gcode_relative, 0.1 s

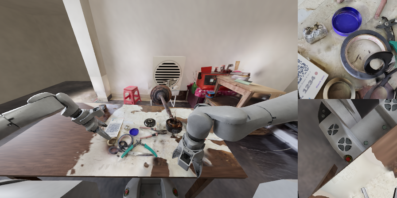R 100 -168 139, -1 -5 -100, 66 75 -4, 119. L 300 327 153, 24 -35 -91, -83 -55 0, 119. Base. Camera -109 27 667, 87 0 -50, 0 -100 0

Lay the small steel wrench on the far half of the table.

M100 (base) 4.7 -1.1 0.0
